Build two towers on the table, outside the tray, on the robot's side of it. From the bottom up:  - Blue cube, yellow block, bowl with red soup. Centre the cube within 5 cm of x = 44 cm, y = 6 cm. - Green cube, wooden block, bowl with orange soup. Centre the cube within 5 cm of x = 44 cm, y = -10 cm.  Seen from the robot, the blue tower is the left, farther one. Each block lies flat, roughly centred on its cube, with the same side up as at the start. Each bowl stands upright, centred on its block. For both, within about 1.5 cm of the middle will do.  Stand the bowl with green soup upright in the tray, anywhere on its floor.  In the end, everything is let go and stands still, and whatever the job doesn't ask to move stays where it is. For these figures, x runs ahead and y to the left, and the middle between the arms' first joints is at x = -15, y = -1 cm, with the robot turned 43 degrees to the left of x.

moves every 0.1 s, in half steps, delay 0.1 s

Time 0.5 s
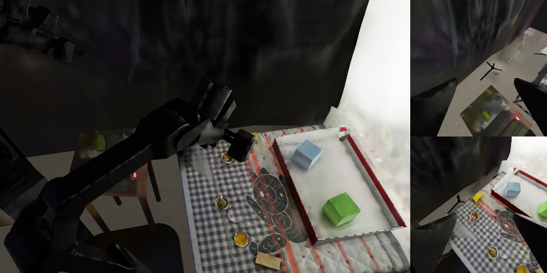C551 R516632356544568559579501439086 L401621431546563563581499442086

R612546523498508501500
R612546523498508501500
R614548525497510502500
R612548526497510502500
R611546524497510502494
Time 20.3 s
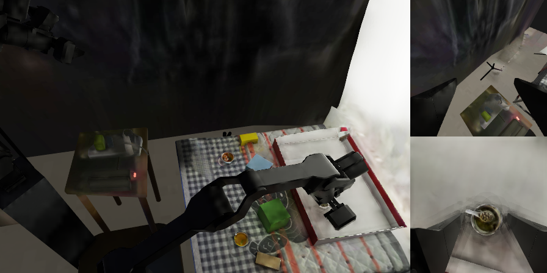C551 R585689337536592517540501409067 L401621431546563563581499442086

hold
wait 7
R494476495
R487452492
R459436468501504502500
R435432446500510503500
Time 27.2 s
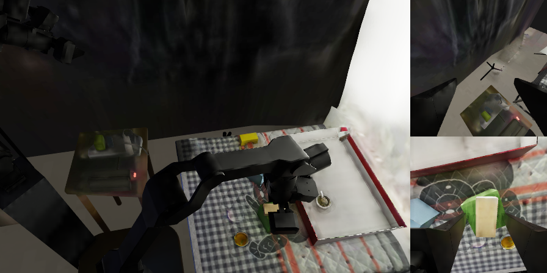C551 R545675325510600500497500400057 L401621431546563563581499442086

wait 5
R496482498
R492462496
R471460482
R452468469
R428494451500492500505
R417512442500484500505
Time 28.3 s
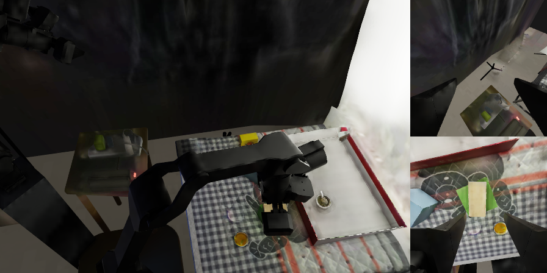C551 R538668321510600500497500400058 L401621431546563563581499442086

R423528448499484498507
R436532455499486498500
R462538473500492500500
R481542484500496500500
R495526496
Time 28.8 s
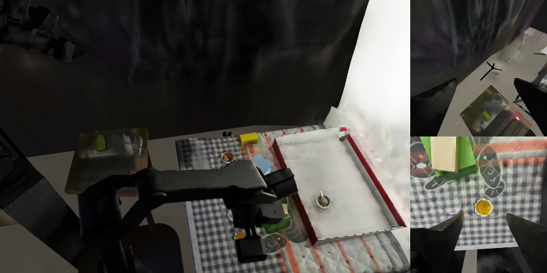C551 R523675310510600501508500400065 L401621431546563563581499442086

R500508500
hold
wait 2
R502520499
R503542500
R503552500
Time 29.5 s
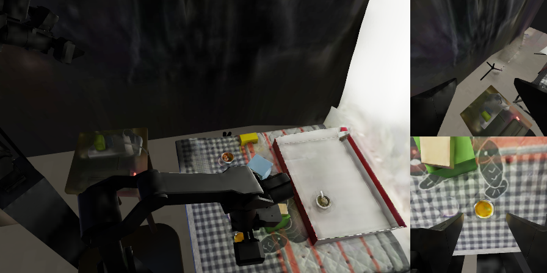C551 R522679310510599501508501400065 L401621431546563563581499442086

R503550500
R502538499
R500528500
R500512500498498501463
R500504500498498501463
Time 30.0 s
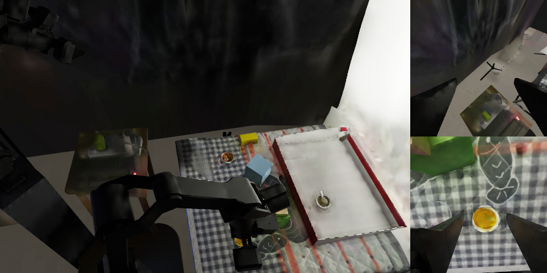C551 R523689310510599501508501400058 L401621431546563563581499442086

R502500499500500500477
R500500500500500500491
R500500500500500500492
R500500500500500500492
R502482503
R506466508
R513444510
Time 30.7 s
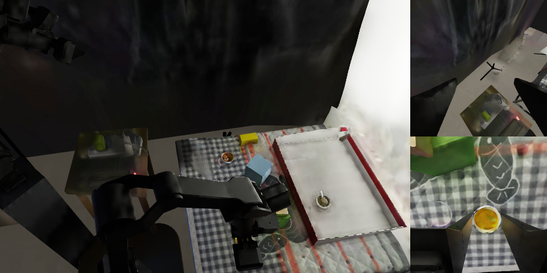C551 R523687310510600501509500400037 L401621431546563563581499442086

R514434512
R510456507
R502484503
hold
hold
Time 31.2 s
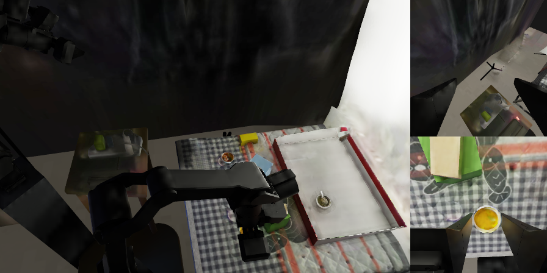C551 R525678312510600501509500400037 L401621431546563563581499442086

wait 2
R503478500
R504458502500496500490
R529440518502490499490
R547438532500486500490
R568450547499482498490
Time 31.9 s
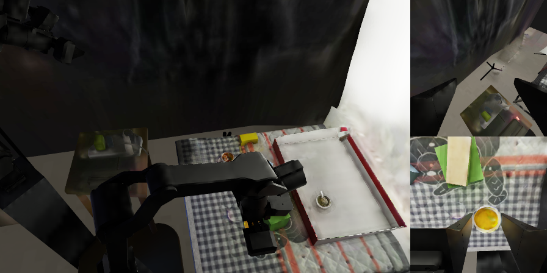C551 R529670314510600502512500401037 L401621431546563563581499442086

R577468552500482500490
R568494547500490500490
R555512536
R530526520
R513532510
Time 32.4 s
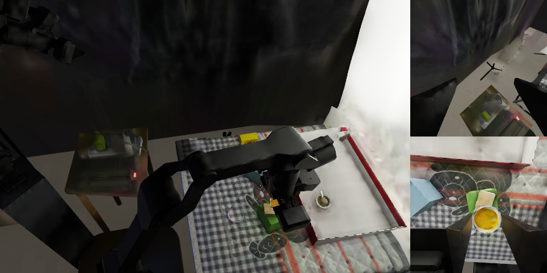C551 R545667324509600503522500402037 L401621431546563563581499442086

R504526502
R501518502
R500508500500498500530
R500502500500498500530
R502500499500500500522
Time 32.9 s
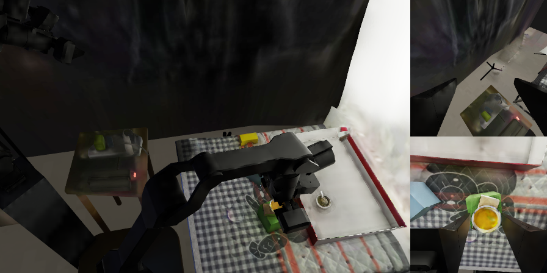C551 R546671325509600503522500402055 L401621431546563563581499442086

hold
hold
hold
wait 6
R497476502
R494452502
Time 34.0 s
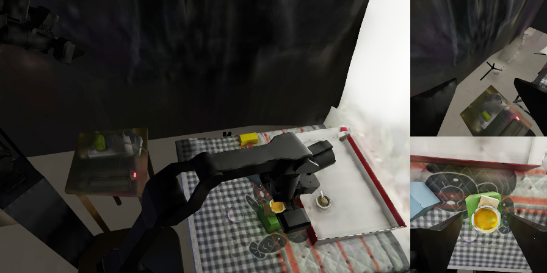C551 R546671325509600503522500402066 L401621431546563563581499442086

R490446530
R480454557502500499500
R478478597503500490500
R477500615505502484500
R478516627506504478500
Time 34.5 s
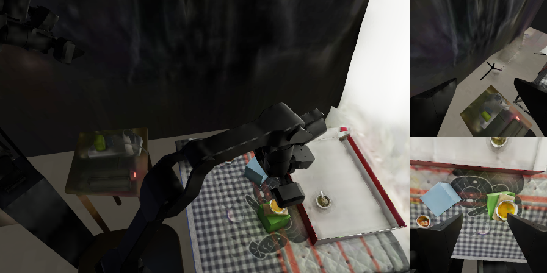C551 R542661339514599504522500403066 L401621431546563563581499442086

R478522627508506474500
R479524626507506472493
R478524627507506472493
R477522625508504474500
R478522624508506474500
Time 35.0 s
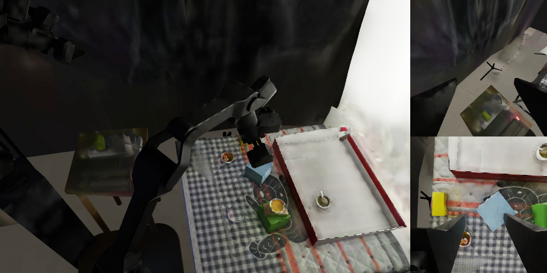C551 R537668371536593507519500402058 L401621431546563563581499442086

R482520609506504478500
R482518593504502485500
R494522565503502490500
R500530543
R503522518
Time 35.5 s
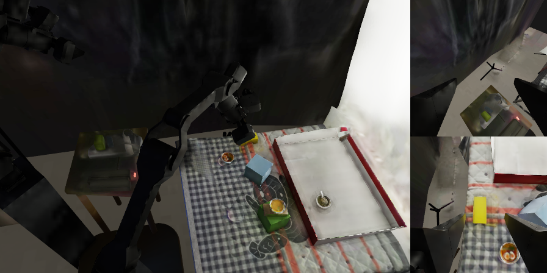C551 R533674394550586509518501402059 L401621431546563563581499442086

R501508504
R502500499
hold
R507518502
R514540505
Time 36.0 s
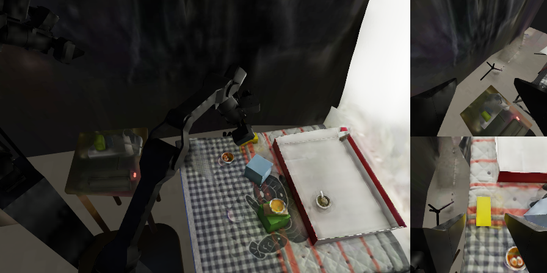C551 R534677396550586509517501401059 L401621431546563563581499442086

R518554504
R517554502
R512540503
R507526502
R503514500500500500460
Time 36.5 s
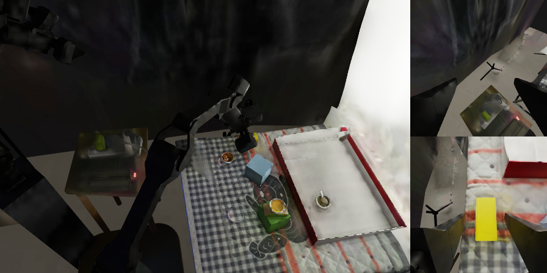C551 R537688396550586509516501401059 L401621431546563563581499442086

R500506500500500500460
R500502500500500500472
R500500500500500500491
R500500500500500500492
R500500500500500500492
hold
R501484494
R502466489
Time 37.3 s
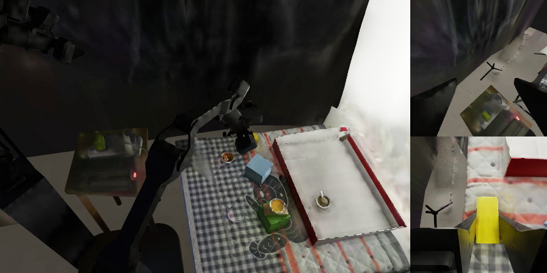C551 R537689396550586509517501401025 L401621431546563563581499442086

R502444483
R503432480
R503458488
R502484496
hold
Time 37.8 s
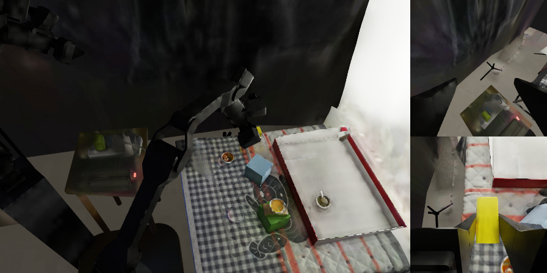C551 R538677393550586509516501401025 L401621431546563563581499442086

hold
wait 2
R501482492500496500490
R502462486500492500490
R507456450499482498490
R510460417499474498490
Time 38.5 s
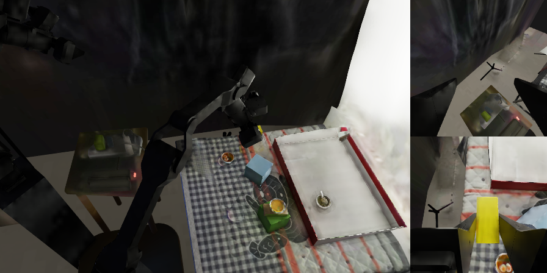C551 R538673391549586511521501402025 L401621431546563563581499442086

R510476397498468497490
R512482393499466498490
R512496409499478498490
R508514424499488498490
R505526456
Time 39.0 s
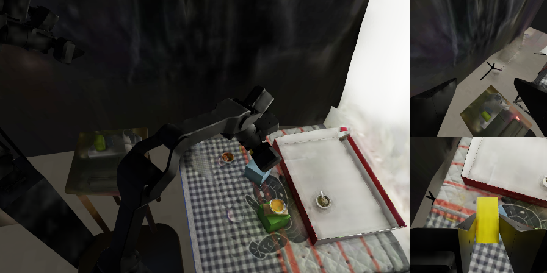C551 R541669367546586522543500409025 L401621431546563563581499442086

R501532482
R499524498
R500518500
R501508502500500500533
R501502502501500502533
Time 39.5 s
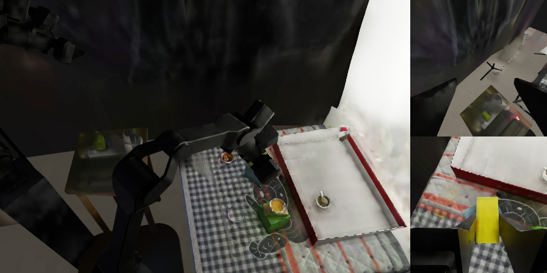C551 R541674363546586523544500410029 L401621431546563563581499442086

R500500500500502500524
hold
hold
hold
hold
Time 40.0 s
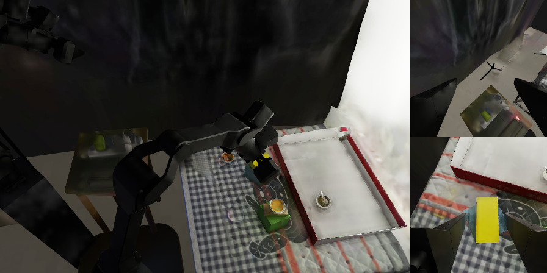C551 R541674363546586522543500410057 L401621431546563563581499442086

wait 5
R493476498
R486454495
R457442510500500503500
R431444524499500506500
R405474544493500520505
R396500555485500534505
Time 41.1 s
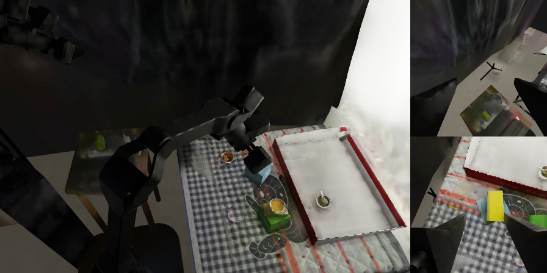C551 R531664366543588521543501410058 L401621431546563563581499442086

R417536550484502535508
R442562536484502532500
R477568520490502520500
R496564511494500512500
R504534505
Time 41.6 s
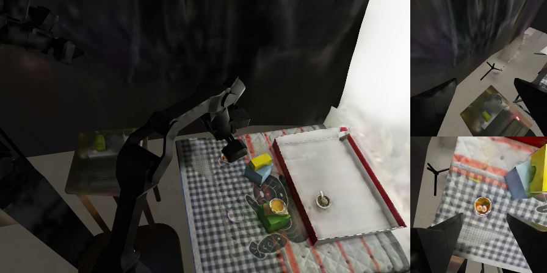C551 R516674375521597510542500409066 L401621431546563563581499442086

R502512499
hold
hold
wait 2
R505522504
R508542507
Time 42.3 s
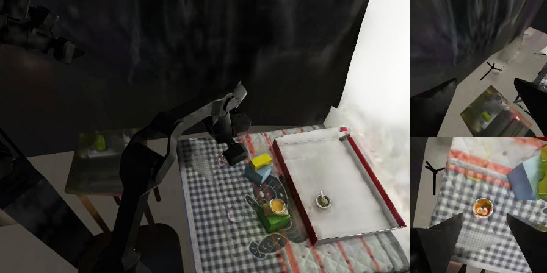C551 R516677375520598510541501409066 L401621431546563563581499442086

R509554506
R508552504
R507540502
R503528500
R503512500500502500463
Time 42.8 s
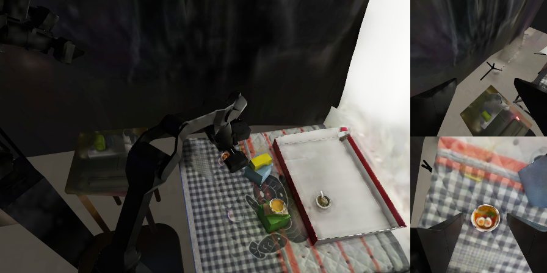C551 R518688376520598510541501409066 L401621431546563563581499442086

R501504502500500500463
R502502499500500500477
R500500500500500500492
R500500500500500500492
R500500500500500500492
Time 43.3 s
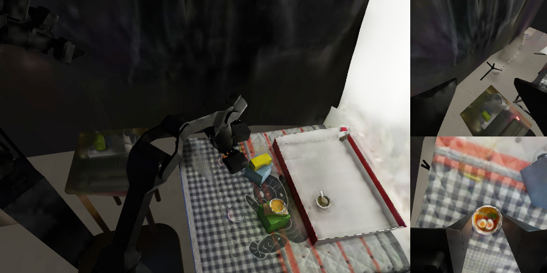C551 R518689376520598510542501409037 L401621431546563563581499442086

R505482496
R509466496
R515444494
R517432492
R509458496
R503486498
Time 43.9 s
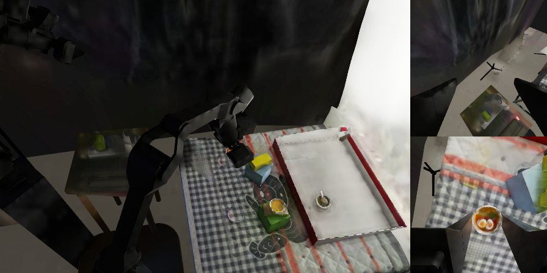C551 R521679375520598510541501409037 L401621431546563563581499442086

hold
hold
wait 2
R502478499
R503458498
R528436484
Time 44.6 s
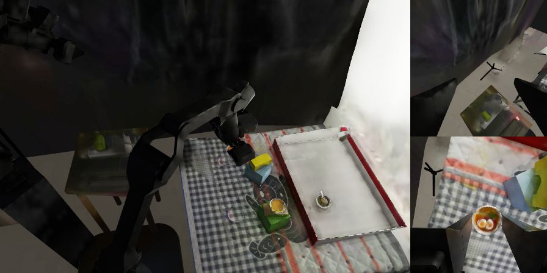C551 R521676375519598509542501409037 L401621431546563563581499442086

R549428468
R568440454499502498490
R573458450
R566486458
R554502465
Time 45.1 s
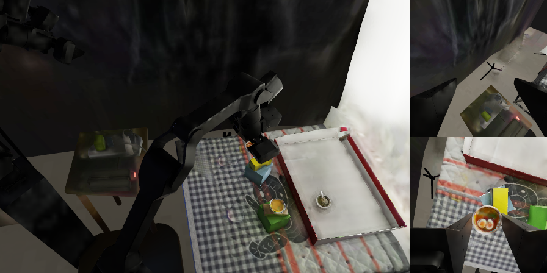C551 R535663366520598509541500409037 L401621431546563563581499442086

R531520482
R514526495
R503526500
R500516500
R500504500500498497530
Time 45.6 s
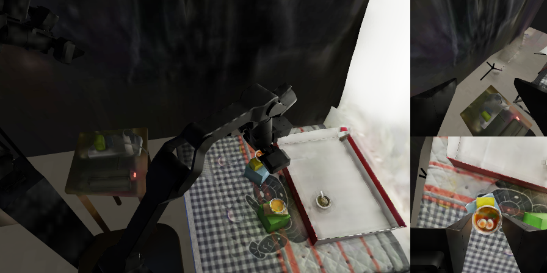C551 R540668363519598509541500409037 L401621431546563563581499442086

R500500500499500498530
R500498500500500500521
hold
hold
hold
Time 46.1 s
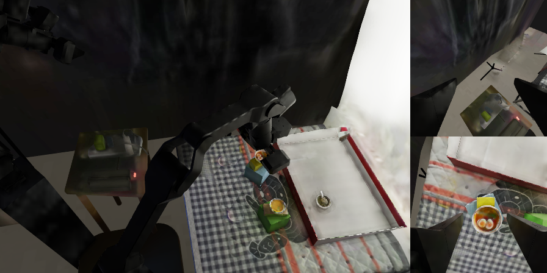C551 R540668363520598509542500409066 L401621431546563563581499442086

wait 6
R499484498
R496466498
R486442488
R477428480
R464434469500500500520
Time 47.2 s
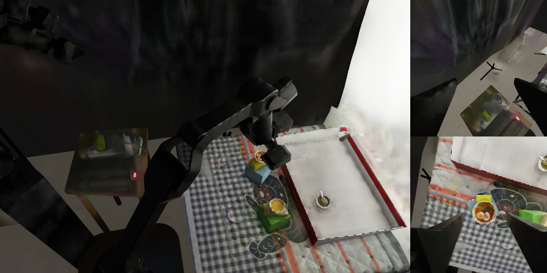C551 R539660361520598509541500409066 L401621431546563563581499442086

R458446464500500500520
R460464467498500501510
R466474471
R480486483
R494498495
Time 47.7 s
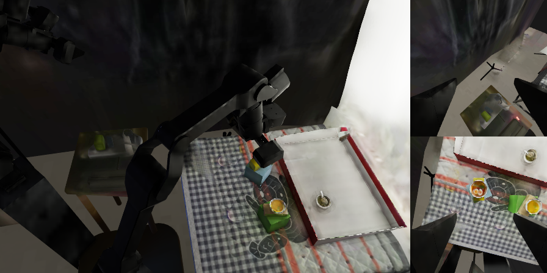C551 R530648354520598509542500409086 L401621431546563563581499442086

hold
hold
hold
hold
hold
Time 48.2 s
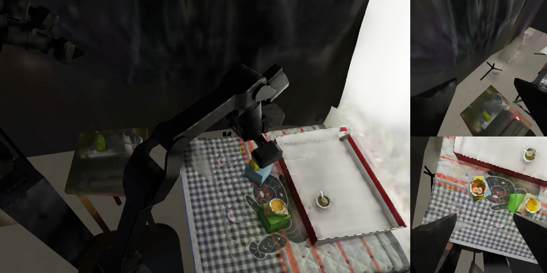C551 R530648354520598509542500409086 L401621431546563563581499442086

hold
hold
hold
hold
hold
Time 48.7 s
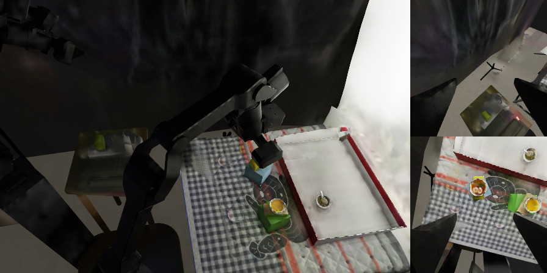C551 R530648354520598509542500409086 L401621431546563563581499442086

hold
hold
hold
hold
hold
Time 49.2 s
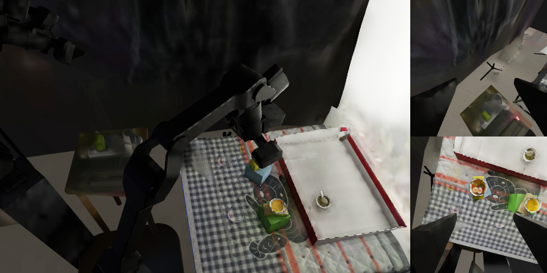C551 R530648354520598509542500409086 L401621431546563563581499442086

done
